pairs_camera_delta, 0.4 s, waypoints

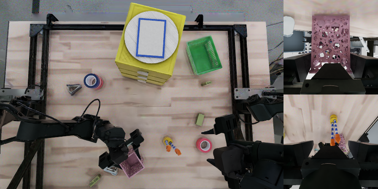R 203 159 471, -50 15 85, 17 98 -7, 78. L -42 264 605, 52 80 30, 83 -56 6, 69. Camera 699, 2 -8 -100

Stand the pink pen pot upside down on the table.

R: position x=+0 y=+0 z=+0 rotation rx=+0.1 ry=+0.0 rz=+0.1 grip=+1 | L: position x=+0 y=-2 z=-28 rotation rx=+0.0 ry=+0.2 rz=+0.0 grip=-19
